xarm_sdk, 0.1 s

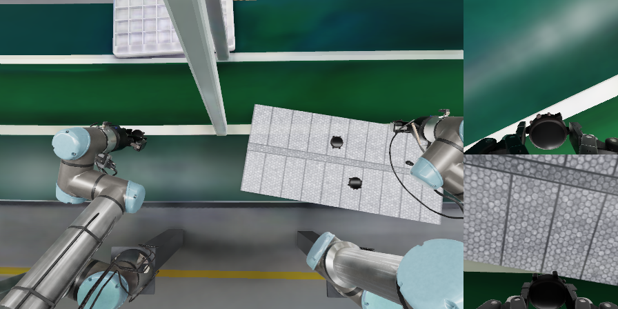R 509 -552 86, 29 0 -96, 0 100 0, 45. L 475 363 93, 26 -14 -96, 48 88 0, 56. Camera 294 2 993, 13 3 -99, 0 -100 -3
right.set_servo_cartesian([509.1, -551.7, 86.4, 180.0, 16.8, -179.8])
right.set_gripper_position(432)
left.set_servo_cartesian([474.8, 362.7, 92.9, -180.0, 16.9, 151.5])
left.set_gripper_position(539)

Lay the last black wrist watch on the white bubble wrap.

right.set_servo_cartesian([424.9, -491.7, 77.8, 180.1, 17.0, -179.8])
right.set_gripper_position(46)
left.set_servo_cartesian([408.4, 269.9, 92.8, -180.3, 17.3, 137.4])
left.set_gripper_position(147)
